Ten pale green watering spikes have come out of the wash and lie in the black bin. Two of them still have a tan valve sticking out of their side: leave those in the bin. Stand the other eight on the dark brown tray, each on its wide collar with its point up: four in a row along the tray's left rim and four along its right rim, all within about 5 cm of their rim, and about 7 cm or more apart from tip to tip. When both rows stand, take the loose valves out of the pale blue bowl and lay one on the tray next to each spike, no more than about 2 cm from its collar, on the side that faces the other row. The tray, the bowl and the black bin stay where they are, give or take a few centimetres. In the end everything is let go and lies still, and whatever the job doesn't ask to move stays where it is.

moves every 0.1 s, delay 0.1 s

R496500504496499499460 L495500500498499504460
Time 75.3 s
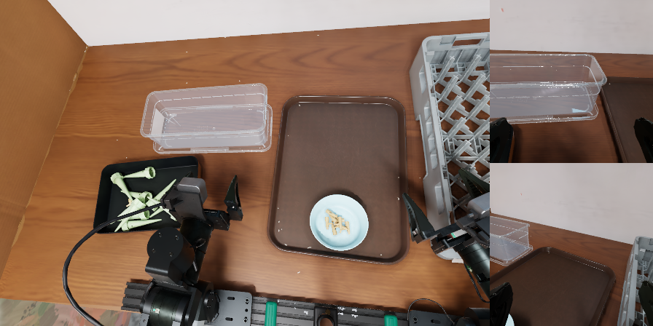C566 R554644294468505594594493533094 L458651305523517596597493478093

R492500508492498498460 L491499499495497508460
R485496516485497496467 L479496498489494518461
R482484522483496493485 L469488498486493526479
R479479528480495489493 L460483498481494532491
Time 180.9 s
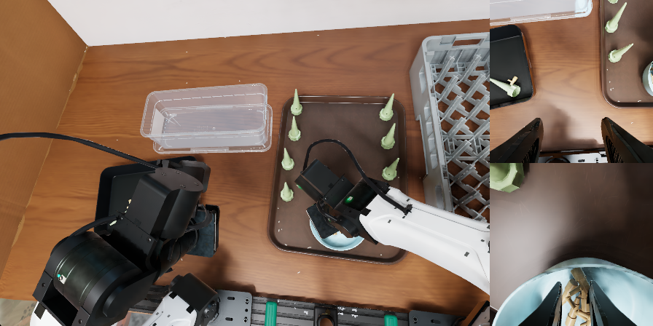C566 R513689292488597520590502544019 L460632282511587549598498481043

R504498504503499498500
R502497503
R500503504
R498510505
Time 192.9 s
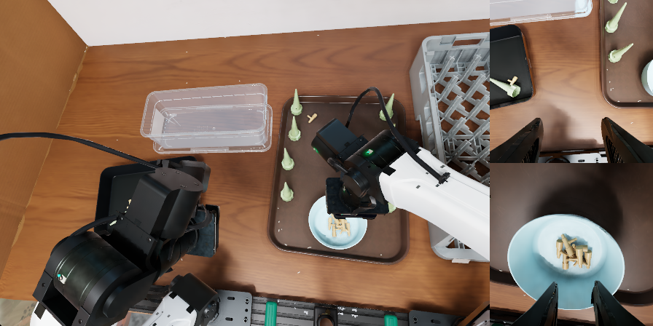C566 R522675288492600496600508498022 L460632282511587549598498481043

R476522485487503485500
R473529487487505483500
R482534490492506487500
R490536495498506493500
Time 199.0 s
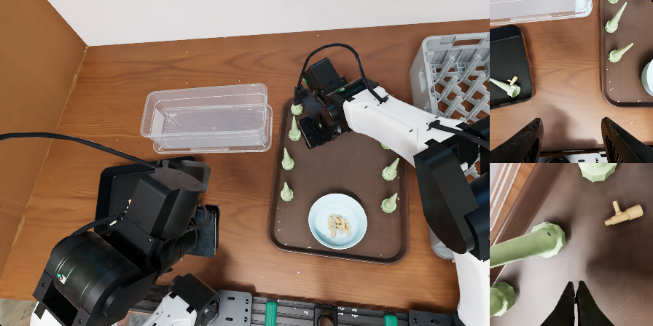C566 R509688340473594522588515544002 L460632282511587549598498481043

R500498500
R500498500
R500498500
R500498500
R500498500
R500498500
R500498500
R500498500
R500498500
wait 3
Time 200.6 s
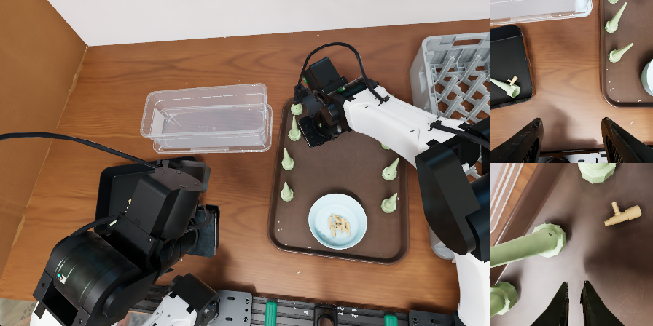C566 R509688340473594522589515542017 L460632282511587549598498481043

R507494515492530508500
R509493520490538511500
R509496521488543512500
R509501518486544513500
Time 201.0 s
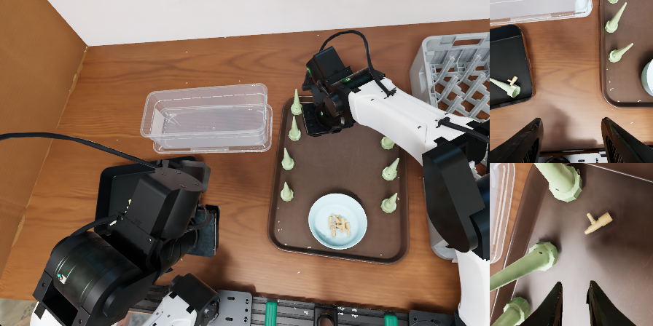C566 R511682346473593526596525512018 L460632282511587549598498481043

R508506517485545514500
R508512516483546515500
R508516515482546515500
R506523515483540513500
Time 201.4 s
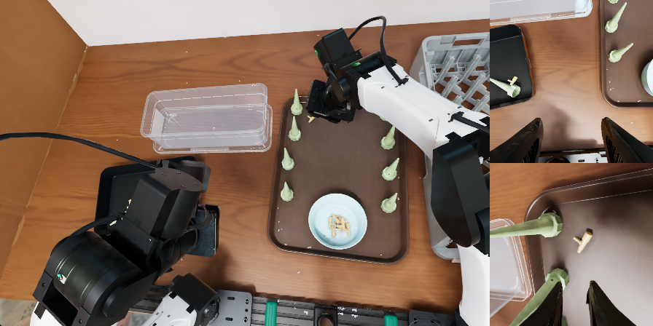C566 R514677352471591529587538468018 L460632282511587549598498481043

R503527515485535511500
R498538513488523507500
R494547510491514504500
R495542506494507501500
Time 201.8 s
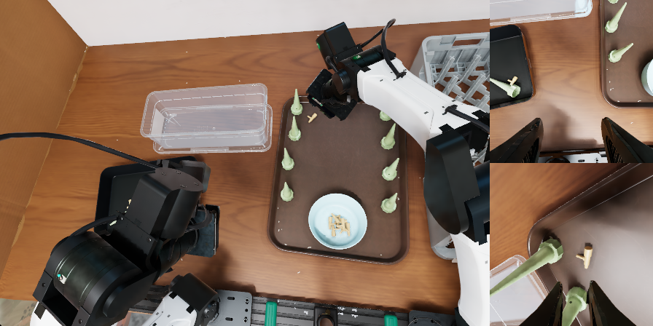C566 R514682357470591530571542443018 L460632282511587549598498481043

R497532502495504500500
R499521501496502500500
R499518501497502500500
R499519501
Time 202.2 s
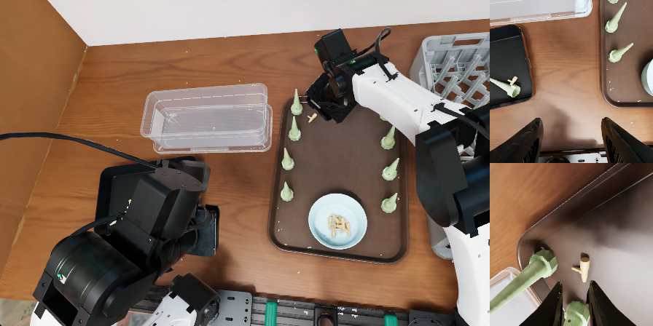C566 R514685357471591529569541440018 L460632282511587549598498481043

R499520500497501499500
R499518500
R500511500
R498510503
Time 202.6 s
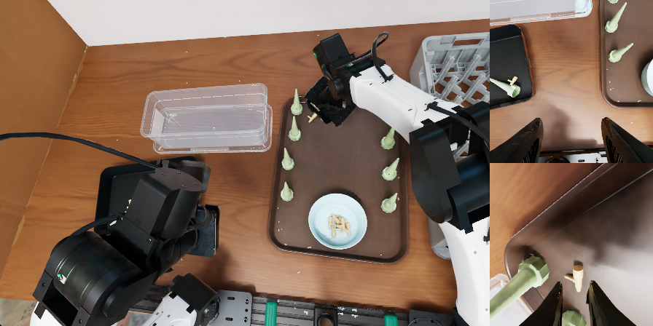C566 R514690357472592526568538438018 L460632282511587549598498481043

R496511505
R496514504
R496515502
R497509501
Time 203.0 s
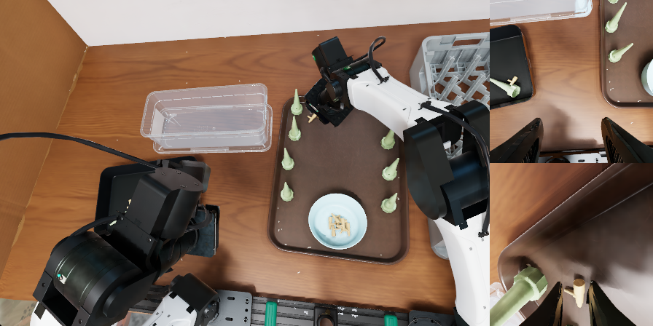C566 R513693359471592527568539438018 L460632282511587549598498481043

R497504500
R498504498
R498504498
R498504498499499500488
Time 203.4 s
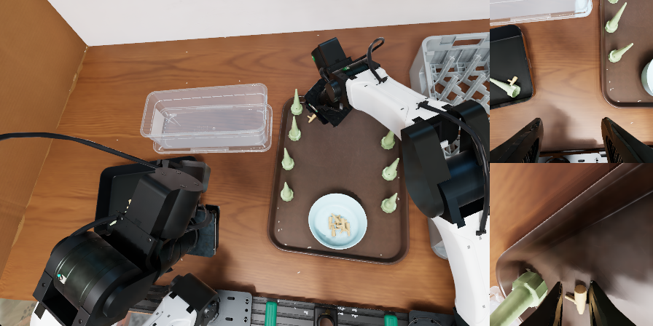C566 R513693360471592527568540438018 L460632282511587549598498481043

R498504497499499500488
R498502498500499500495
R498502498
R499502497
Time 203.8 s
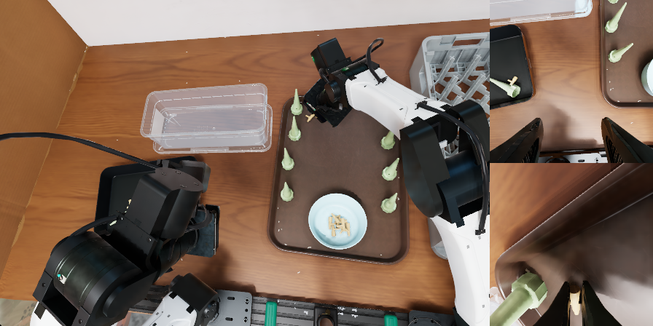C566 R513694360471592527568540438008 L460632282511587549598498481043

R501502497
R502502498
R502502498
R502502498
R502502498
R502502497
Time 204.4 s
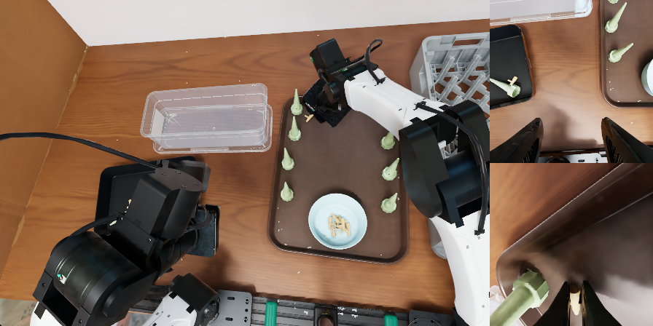C566 R512694360471592528568540439008 L460632282511587549598498481043

R502502497
R502502497
R502502497
R503497501500500501500
R504492504501501503500
R502494507503500505500
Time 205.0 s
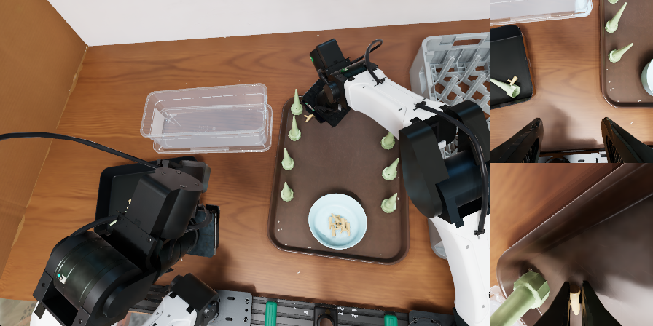C566 R512694360470591528568541439008 L460632282511587549598498481043

R498495508505500507500
R499497506503500506500
R500500503500500503500
R501499502
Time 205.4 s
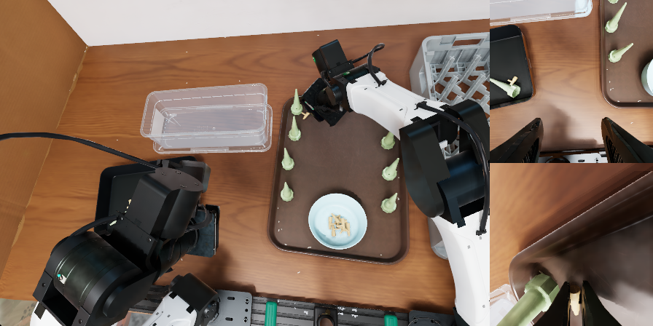C566 R510694362465588531566547441008 L460632282511587549598498481043

R502499503
R501499503
R501499503
R501499503
R501499503
R501499503500501501511
R501499503500501501511
R502500502500501500507
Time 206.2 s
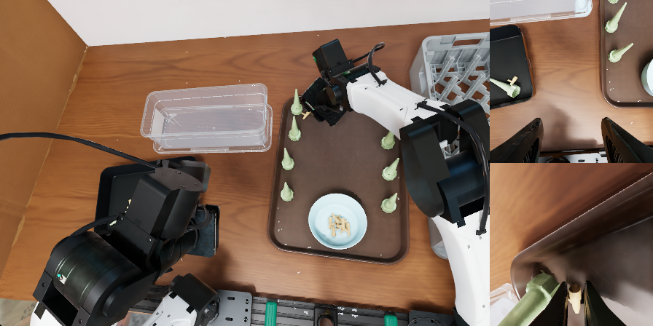C566 R510693362464588531566548442018 L460632282511587549598498481043

R503502501
R503501501
R502501501
R510491495
R519482490499502500500
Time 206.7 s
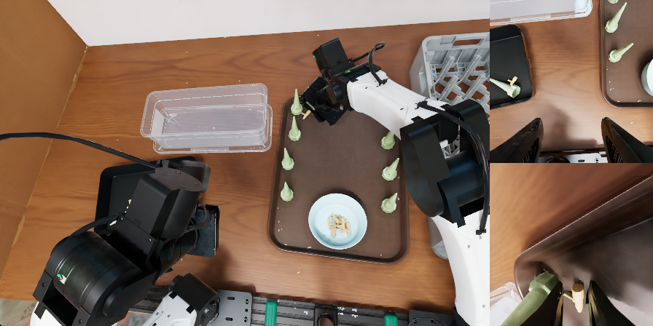C566 R510693362463588531565548441018 L460632282511587549598498481043

R525463477499498498500
R528443467501494497500
R516433454503480493500
R505428446506467490500
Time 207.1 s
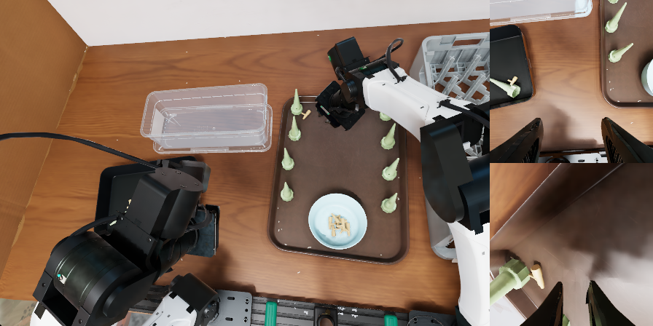C566 R520687350468593520568537437018 L460632282511587549598498481043

R499436438505457489500
R497447432504452489500
R495458428503448490500
R496465426502447492500
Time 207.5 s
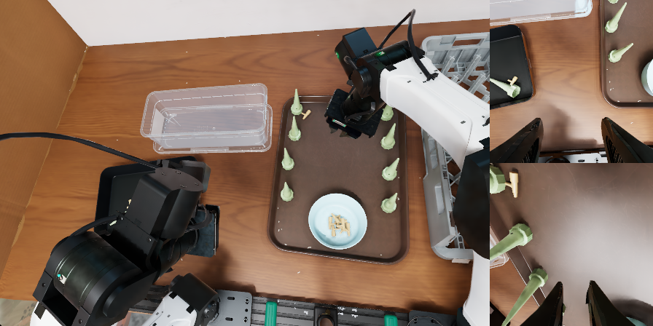C566 R522672327474597501591525468018 L460632282511587549598498481043

R498474425501447494500
R500482424501447496500
R501492424499448498500
R502499426497449499500
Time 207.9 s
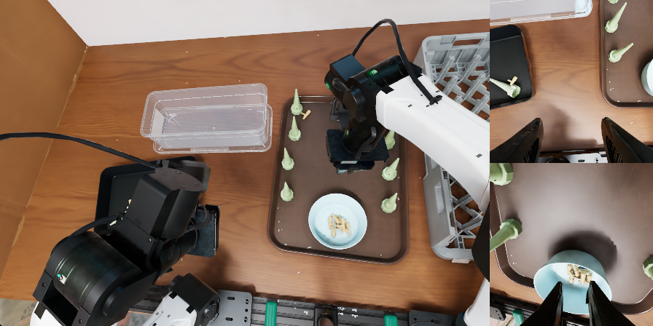C566 R522668301485597481597518514018 L460632282511587549598498481043

R501512448499464500500
R499522468500477501500
R500514485502488501500
R499503492503493501500
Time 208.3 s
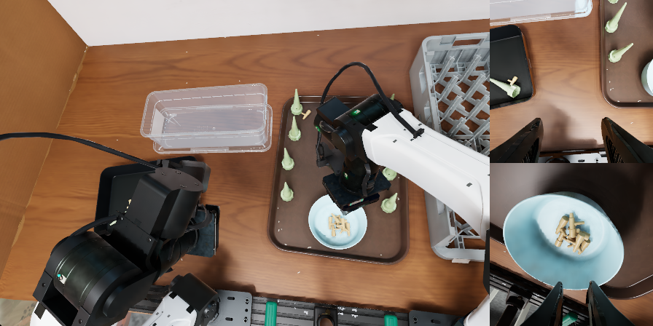C566 R523675287493595471591519538018 L460632282511587549598498481043

R498497496504494502500
R498496497504495502500
R498496496504495502500
R498496497504495502500
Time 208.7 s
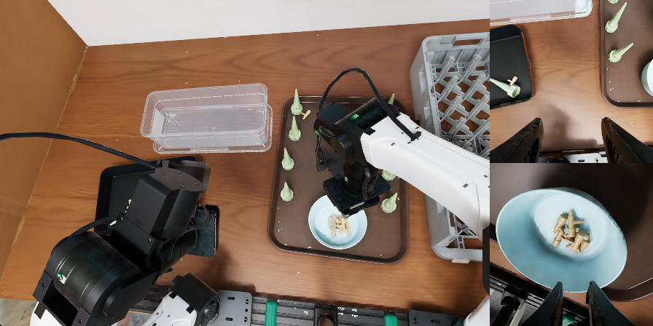C566 R523676287493596471590518540018 L460632282511587549598498481043

R498494497503496502500
R498493500503498502500
R499496500
hold
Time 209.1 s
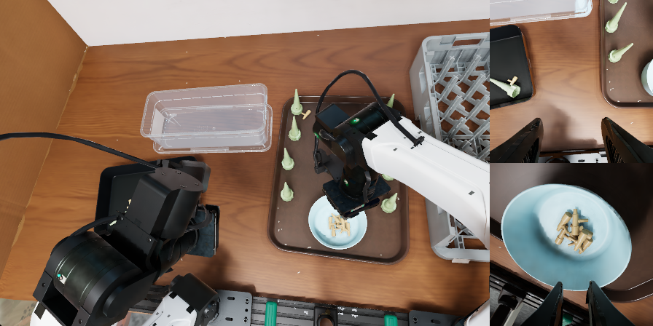C566 R522674286492596474588519543018 L460632282511587549598498481043

hold
hold
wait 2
R497503497502507498500
R494506494505513496500
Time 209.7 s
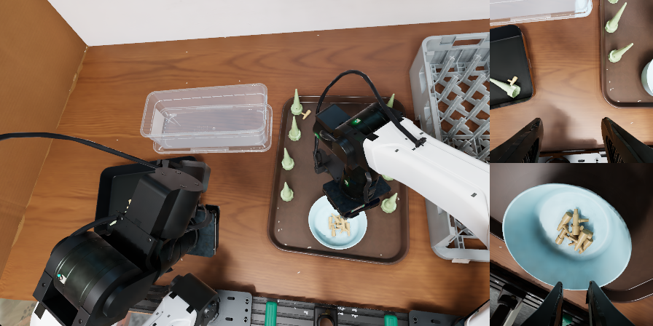C566 R522675286492597475588518543018 L460632282511587549598498481043

R491509488508527495500
R489512486510538494500
R491516486509541495500
R493520488507541496500
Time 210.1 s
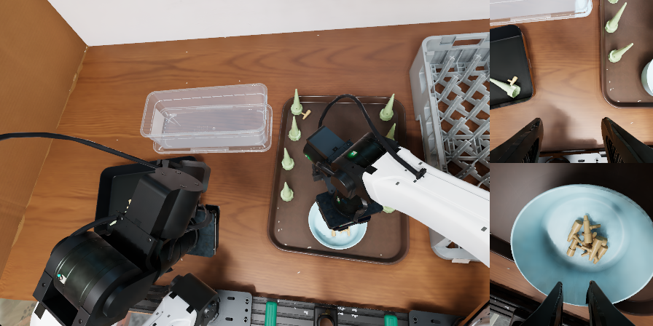C566 R517679283490599490596513524018 L460632282511587549598498481043

R498528493503531496500
R500533496500521496500
R503524499498513497500
R505517498497508496500
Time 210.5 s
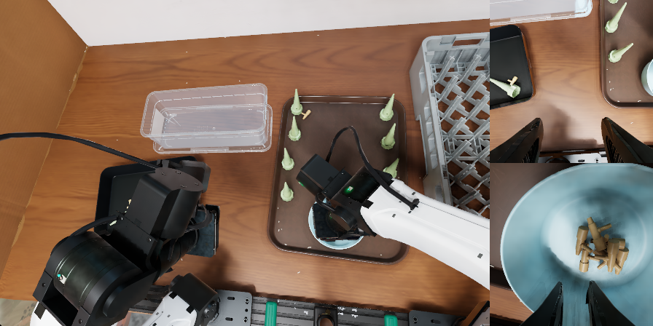C566 R515687281489599497599512503018 L460632282511587549598498481043

R504510499498505497500
R503508500498504497500
R504508499498503497500
R504508499498503497500
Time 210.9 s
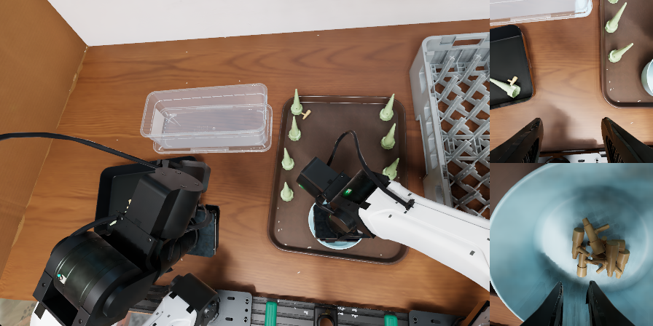C566 R515688281489599497599511500018 L460632282511587549598498481043

R502513499498503497500
R500517499
R500517499
R500513498
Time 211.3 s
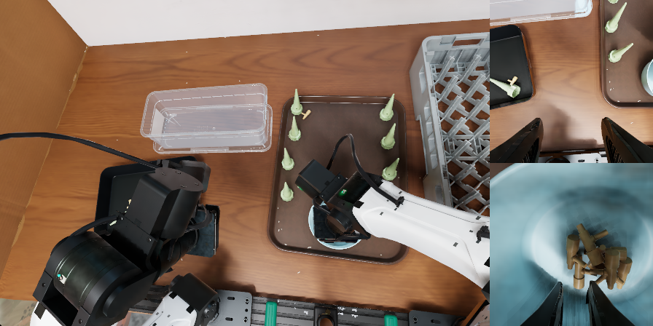C566 R515692281491600496600509498018 L460632282511587549598498481043

R500508499
R500504499
hold
R500502499
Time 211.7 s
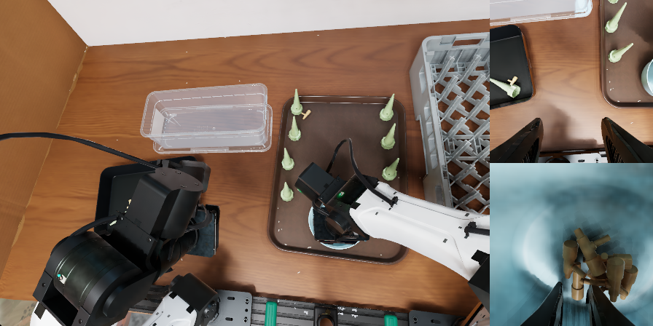C566 R515694281491600496600508497018 L460632282511587549598498481043

R500502499500499500488
R500502499500499500488
hold
hold
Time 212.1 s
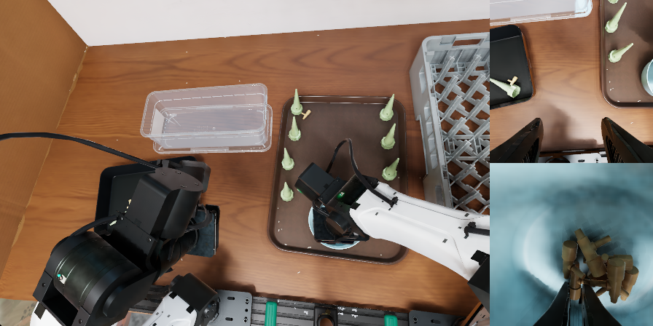C566 R515694281491600496600509497008 L460632282511587549598498481043

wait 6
R498490505501500502500
R495478510503501504500
R494456513502500502500
R492435518501500501500
R485430548508493508500
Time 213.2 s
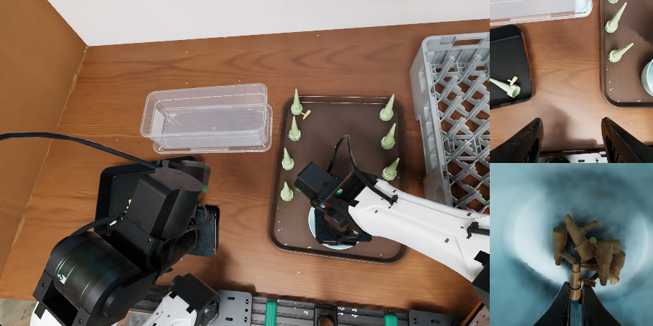C566 R517687280497599490600503497008 L460632282511587549598498481043

R485439572515487514500
R492457584517481514500
R496472583516477511500
R497491581516474508500
